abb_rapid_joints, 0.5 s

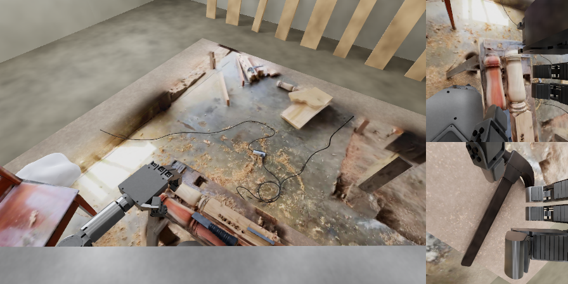R joints -148 91 -108 108 87 92 114, 14 -613 80, -1 0 -100, 33 94 -1, 46, tips -59 -63 139, -70 -116 137, -46 -136 136, -6 -90 64. L joints -61 -80 -78 110 -95 -21 -80, 334 157 207, -14 -13 -98, 98 -18 -12, 56, tips -57 79 131, -67 140 126, -45 168 130, -11 105 32. Torso joints 13. Base. Camera 61 2 861, 61 0 -79, 0 -100 0
T_ROB_R: MoveAbsJ [-147.9,91.1,-108.1,108.4,86.5,92.1,113.8], vmax, fine, tool0;
T_ROB_R: g_MoveTo 46.4;
T_ROB_R: Set_thumb [-59.1,-63.5,138.7];
T_ROB_R: Set_index [-69.7,-116.4,136.6];
T_ROB_R: Set_middle [-46.5,-135.7,135.8];
T_ROB_R: Set_ring [-5.6,-89.8,63.8];
T_ROB_L: MoveAbsJ [-60.6,-80.0,-77.9,110.1,-95.5,-20.7,-79.6], vmax, fine, tool0;
T_ROB_L: g_MoveTo 55.7;
T_ROB_L: Set_thumb [-57.3,78.8,131.2];
T_ROB_L: Set_index [-66.7,140.4,126.3];
T_ROB_L: Set_middle [-45.1,167.5,129.6];
T_ROB_L: Set_ring [-11.2,104.7,31.8];
Set_torso [13.5];
Set_base [0.0,0.0,0.0];

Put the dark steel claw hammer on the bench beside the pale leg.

T_ROB_R: MoveAbsJ [-143.9,91.5,-107.3,96.6,87.0,91.1,121.3], vmax, fine, tool0;
T_ROB_R: g_MoveTo 50.1;
T_ROB_R: Set_thumb [-58.9,-64.1,138.2];
T_ROB_R: Set_index [-69.5,-115.9,136.3];
T_ROB_R: Set_middle [-46.5,-135.8,135.8];
T_ROB_L: g_MoveTo 59.4;
T_ROB_L: Set_thumb [-57.3,79.2,130.9];
T_ROB_L: Set_ring [-11.0,104.7,32.3];
Set_base [-0.1,0.0,0.0];
